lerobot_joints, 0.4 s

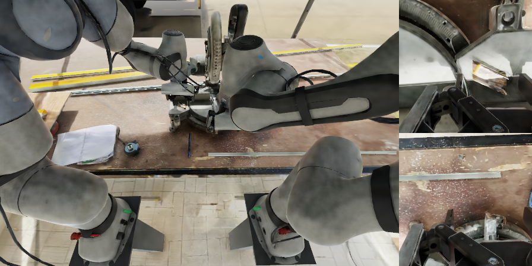R joints 52 -41 -21 -168 -21 131 51, 264 -133 186, 6 0 -100, 2 100 0, 88. L joints -13 17 -14 -125 7 142 -27, 504 55 95, 0 1 -100, 7 100 1, 73. Camera -124 -26 705, 59 -1 -81, -2 -100 -1
{"right_j1.pos": 52.3, "right_j2.pos": -40.7, "right_j3.pos": -20.6, "right_j4.pos": -168.1, "right_j5.pos": -21.3, "right_j6.pos": 130.9, "right_j7.pos": 50.6, "right_grip.pos": 100, "left_j1.pos": -12.5, "left_j2.pos": 17.4, "left_j3.pos": -13.9, "left_j4.pos": -124.5, "left_j5.pos": 7.2, "left_j6.pos": 142.1, "left_j7.pos": -27.3, "left_grip.pos": 83}

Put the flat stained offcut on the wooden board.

{"right_j1.pos": 52.5, "right_j2.pos": -39.9, "right_j3.pos": -20.5, "right_j4.pos": -167.8, "right_j5.pos": -21.3, "right_j6.pos": 131.2, "right_j7.pos": 50.8, "right_grip.pos": 100, "left_j1.pos": -12.2, "left_j2.pos": 17.0, "left_j3.pos": -14.1, "left_j4.pos": -124.7, "left_j5.pos": 7.2, "left_j6.pos": 141.9, "left_j7.pos": -27.3, "left_grip.pos": 82}
